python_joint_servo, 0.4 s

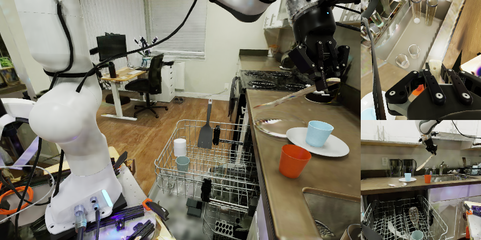R joints -24 3 -1 -102 -38 100 -78, 452 -379 305, -29 -54 -79, -89 46 1, 27. Camera -24 -490 410, 52 72 -46, 81 -59 0
arm.servo_j([-0.426, 0.048, -0.009, -1.783, -0.662, 1.750, -1.368])
arm.gripper.move(0.027)

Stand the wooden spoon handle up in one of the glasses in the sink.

arm.servo_j([-0.471, 0.053, -0.053, -1.818, -0.829, 1.907, -1.416])
arm.gripper.move(0.000)
